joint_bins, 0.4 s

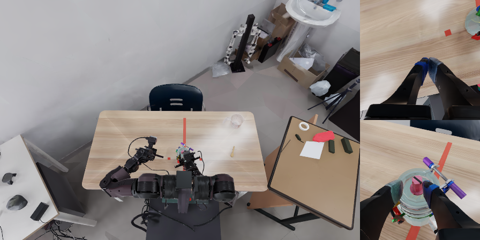R joints 2 20 -55 90 23 -30 10, 290 14 125, 86 38 -33, 40 -92 0, 26. L joints -15 -64 29 120 -59 23 62, 261 193 185, 41 -11 -91, -27 -96 0, 0. Camera -195 22 1337, 51 1 -86, 2 -100 0

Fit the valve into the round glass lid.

147 161 129 125 142 199 134 76 128 128 128 128 128 128 128 0
